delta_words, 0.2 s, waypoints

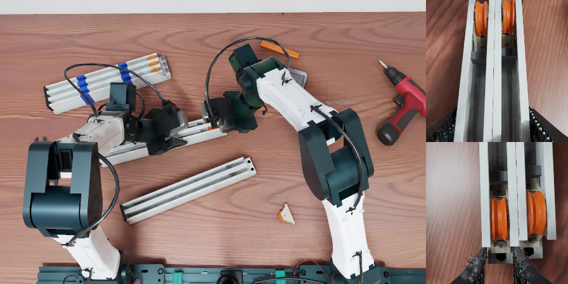R -2 859 356, -46 88 -14, -24 3 97, 20. L -118 861 336, 69 70 18, 26 0 -97, 42. Camera 900, -4 94 34, 100 4 0

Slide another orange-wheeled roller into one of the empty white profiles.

R right 4 up 27 away 7 tipaway 2 tipleft 1 close 1 L right 0 close 42
